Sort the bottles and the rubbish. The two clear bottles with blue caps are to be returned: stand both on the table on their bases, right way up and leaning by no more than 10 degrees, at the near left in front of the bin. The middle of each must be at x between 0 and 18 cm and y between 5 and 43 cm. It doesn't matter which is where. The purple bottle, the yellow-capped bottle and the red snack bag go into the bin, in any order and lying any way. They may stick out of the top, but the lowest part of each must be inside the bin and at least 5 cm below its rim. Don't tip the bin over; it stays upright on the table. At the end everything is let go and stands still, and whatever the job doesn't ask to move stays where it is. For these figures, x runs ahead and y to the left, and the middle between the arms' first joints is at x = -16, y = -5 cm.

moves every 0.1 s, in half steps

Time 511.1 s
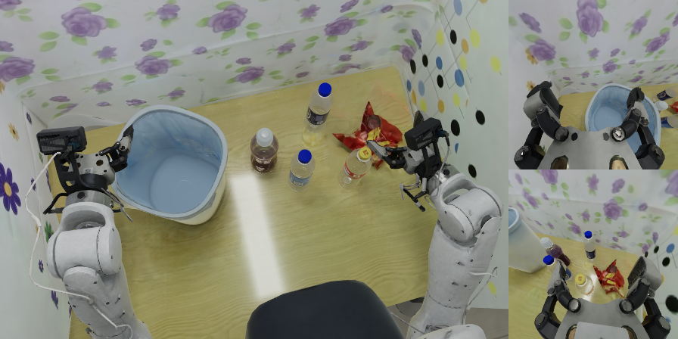C575 R573738338451523584587502550121e596767220 L426705326490529595599499511120e434751220

R475506493497496497494 L487500496500498500500
R451514484495492494494 L474500490500494500500
R433518478495488494485 L457500483500490500500
R430522477493488494488 L447500480500490500500e471496479
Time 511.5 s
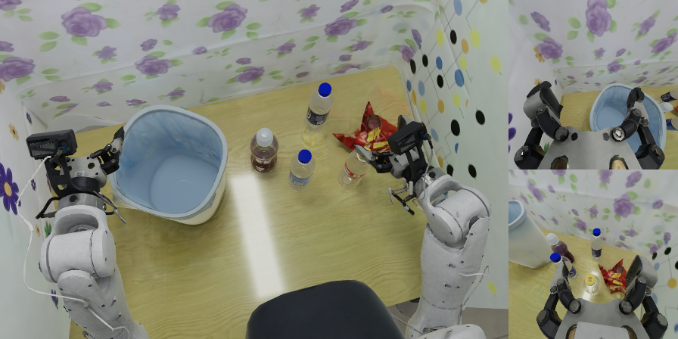C575 R565740335448527581584501554112e595768219 L421705325487529595599499514120e433751219

R433520478493490496493 L447500480500490500500e466494475
R434520477493488496488 L442502479500488500500
R432522476492488493489 L438502476500486500500
R435522479492488493493 L438500476500486500500
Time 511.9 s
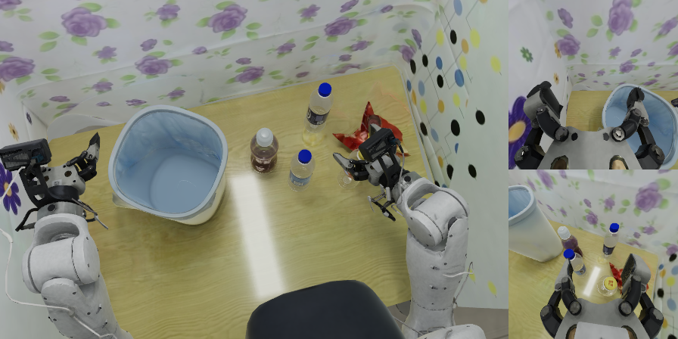C575 R551745331443535575580500561095e593768219 L408705320478529593597499523120e427750214

R433522478493488494487 L444498479500488500500e473494478
R439524480495490494488 L449500481500490500500e469492476
R445520482495490494492 L453502482499490502500
R460514486495492496500 L466504488500492500500
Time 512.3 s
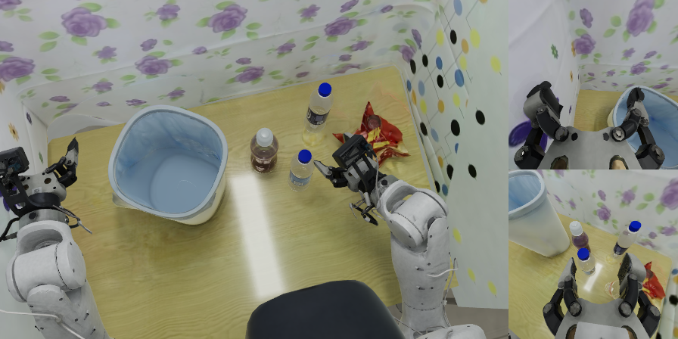C575 R540749327440540569575499566083e592768219 L399705317472528592596499529120e423749210

R467512490497494497490 L477502493
R473514492497496497490 L485502496e483492487
R475512493496496499493 L489502495e479490486
R481510494498496499500 L491504495498498501500
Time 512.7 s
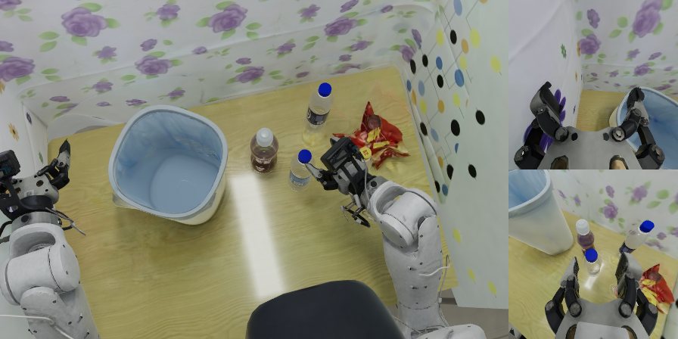C575 R535752326438542567573499568073e591768220 L396705316471528591595499531120e421748208

R485508496498496499500e509498505 L494504498
R485508496e511498505 L494502498
R487508496499498498500 L494500498500498500500
R485508494497496497500 L492500498e482492489
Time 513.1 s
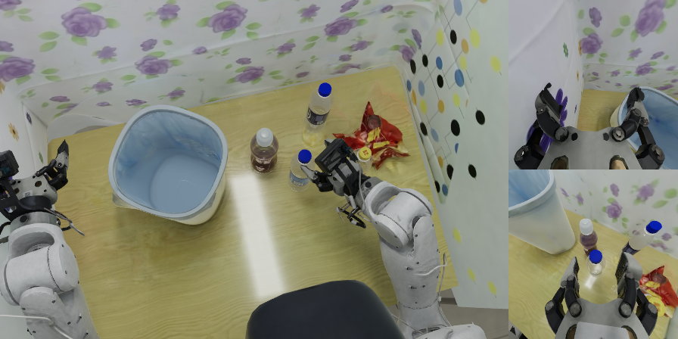C575 R532753325437543565572500570073e592768221 L395705315470528591595499532120e420748208

R489508495 L494500498e481490486
R494504498 L496504499
hold
hold
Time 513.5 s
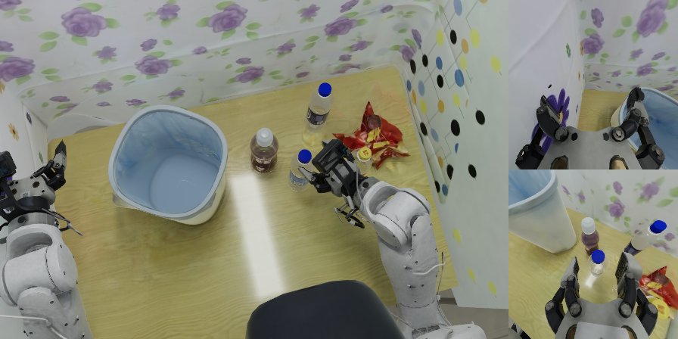C575 R531754324437544564571500570073e592768221 L394705315469528591595499532120e418747206

hold
hold
R491522510500500500489
R484542518500500500489
R480552517498500499484
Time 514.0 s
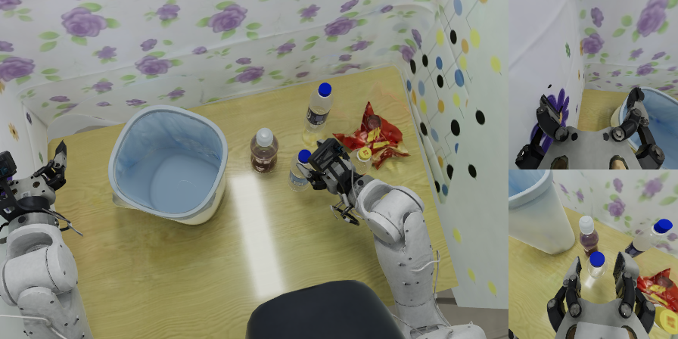C575 R529758327437544565572499570062e591768221 L394705315469529591595499532120e418747206

R483548516498500499489
R489528509500498500494
R495512503500498500463
R498502499500500500463
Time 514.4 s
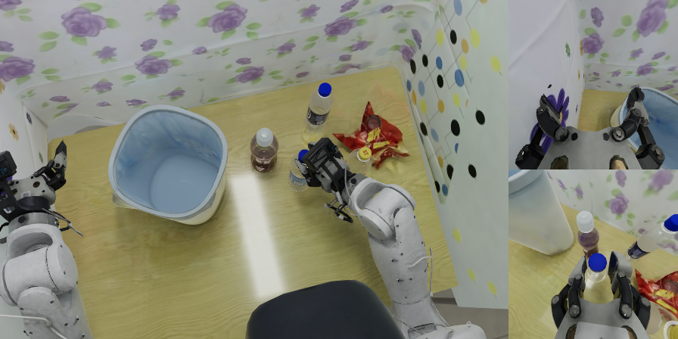C575 R528763329437544564571499570038e590768220 L394705315469529591595499532120e418747206

R498500499500500500475
R499502498498500499483
R499502498498500499483
R499502498500500500483
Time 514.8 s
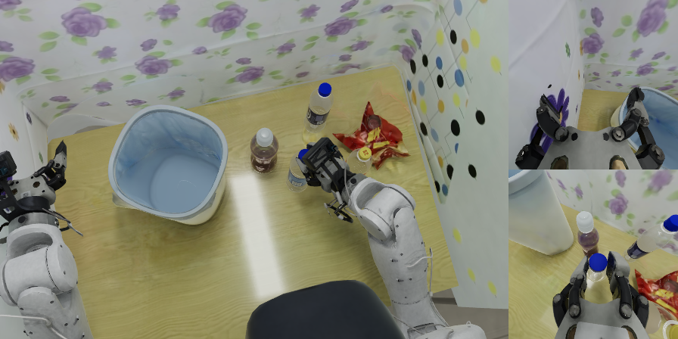C575 R528763329437544564571499570034e590768221 L394705315469529591595499532120e418747206

R500492500
R500482500
R500458500
R499434502
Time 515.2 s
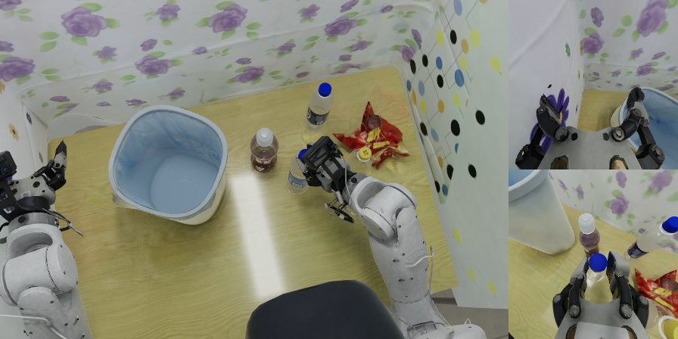C575 R527759328437545563571500570034e590768222 L394705315469529591595499532120e418747206

R501448504
R503474505
R503494503
R503494503
R503494503
R503494503
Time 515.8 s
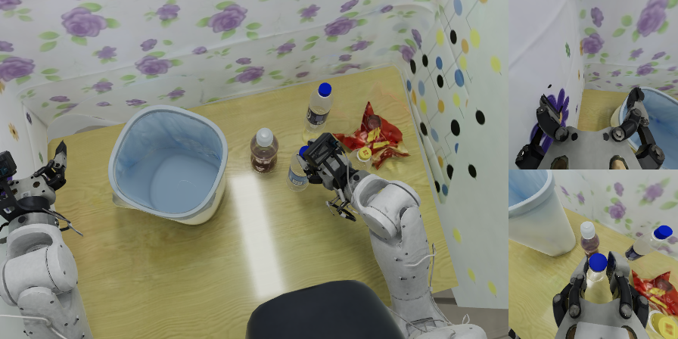C575 R527755328437544564571500570034e589768225 L394705315469529591595499532120e418747206

R501494502
R501496502
hold
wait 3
R492502471500490500490
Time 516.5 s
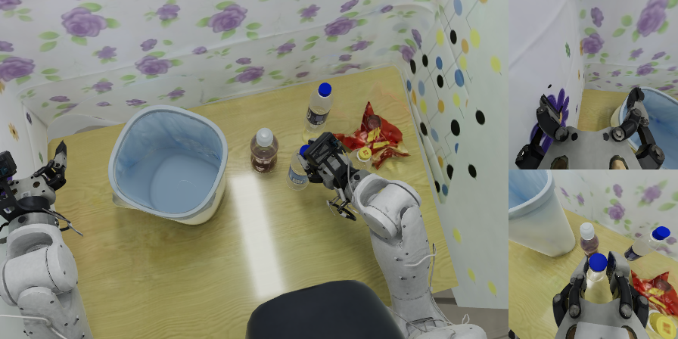C575 R527754328436544564570499571034e590768225 L394705315469529591595499532120e418747206

R484502441500482500490
R490506455499488498490
R486506456501484498490
R473506442501476498490
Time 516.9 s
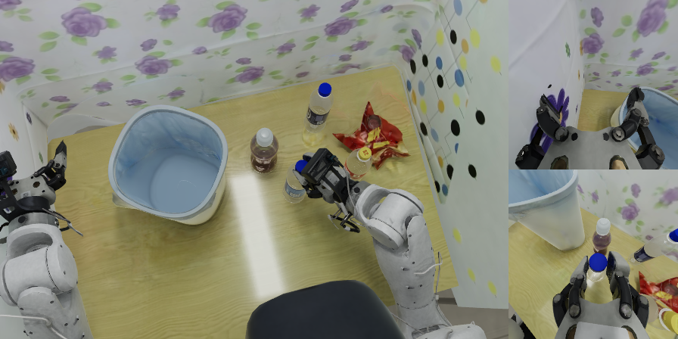C575 R524754318429543556561499579034e593768221 L394705315469529591595499532120e418747206

R472506440501476498490
R468506439501476496490
R463504435501474496490e528494491
R459502434501474498490e528494496
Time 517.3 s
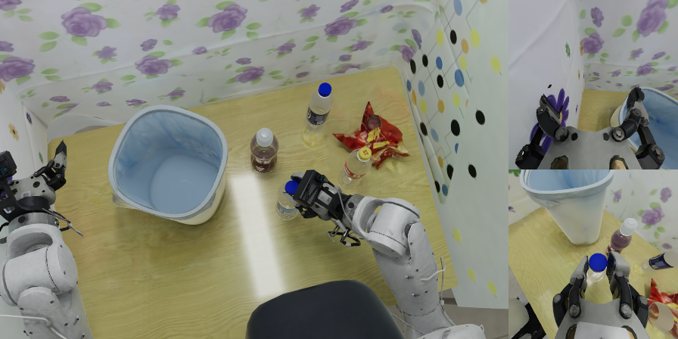C575 R517754305421544543547497588034e597767218 L394705315469529591595499532120e418747206

R458502436501472498490
R456502437502468499490
R469502456502476499490
R463502462501484498490
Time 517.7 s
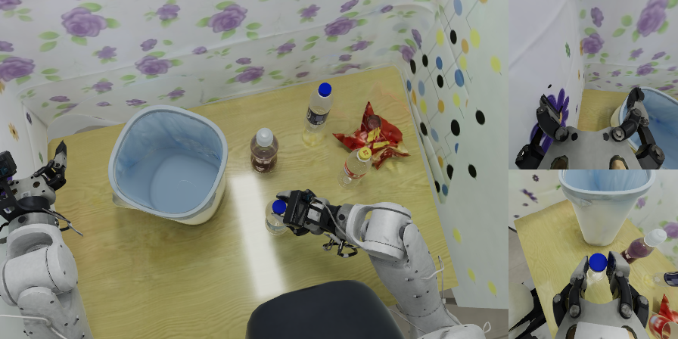C575 R509754295415544529530496595034e600766220 L394705315469529591595499532120e418747206

R450504456499484498490
R443500452500482500490e500498523
R442500456500484500490e498500522
R440504457501488498490
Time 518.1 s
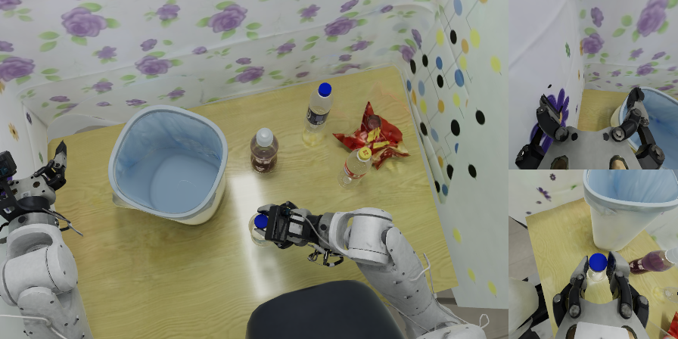C575 R500754287413544521521495598034e599766223 L394705315469529591595499532120e418747206

R436502456500488500490
R456500471500492500490
R458502473498494499490
R445502467498492499490e476502518
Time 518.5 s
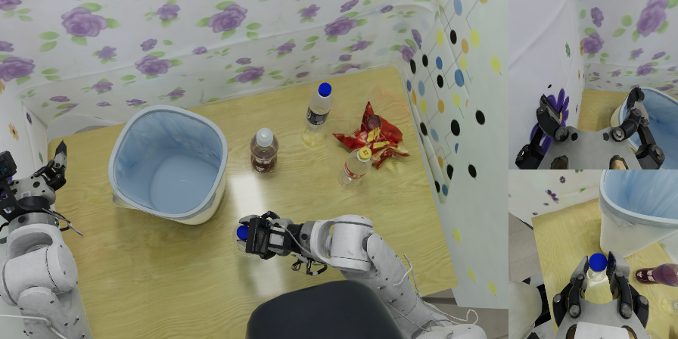C575 R489754280412544516515495599034e593768224 L394705315469529591595499532120e418747206

R433502459500490500490e470502523
R455502474500492500490
R456500473498492499490
R444502471501492498490
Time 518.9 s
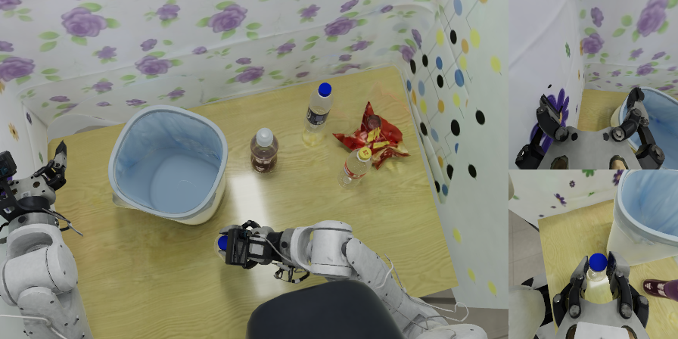C575 R478754275411545511510495599034e587768228 L394705315469529591595499532120e418747206

R430500461500490500490
R455502474500492500490
R455502474500492500490
R444502469500490500490
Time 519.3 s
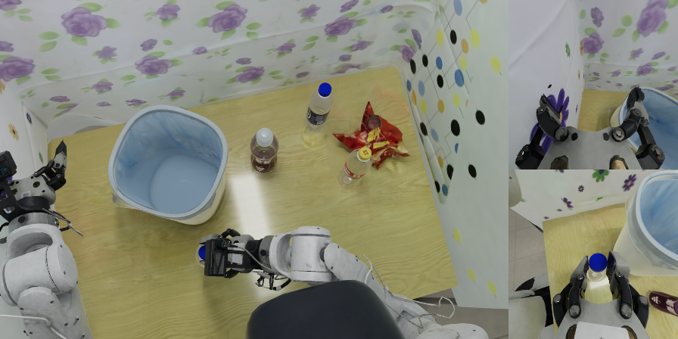C575 R470754270411545507506495600034e581768229 L394705315469529591595499532120e418747206

R431500459498488499490e458496521
R455502474498492499490e475496520
R457506477500490500490
R448512472500490500490
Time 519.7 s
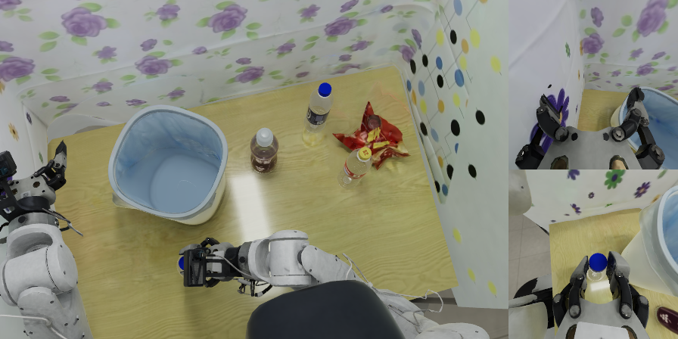C575 R458755264410544500498496600034e574768232 L394705315469529591595499532120e418747206

R442512469500490500490
R455510474501492498490
R470516483
R477522487
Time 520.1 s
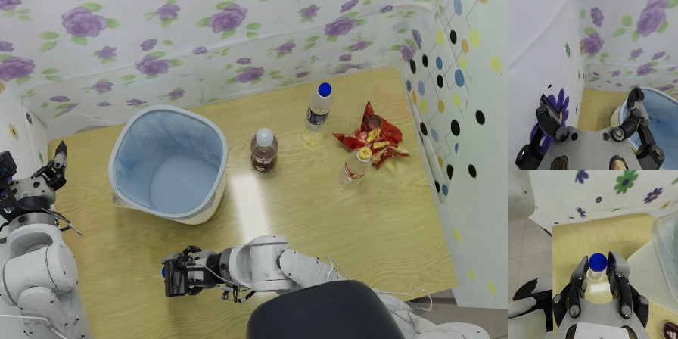C575 R450757260410544497495495600034e569767233 L394705315469529591595499532120e418747206

R482526489500496500490
R484522489
R490520493
R490516491
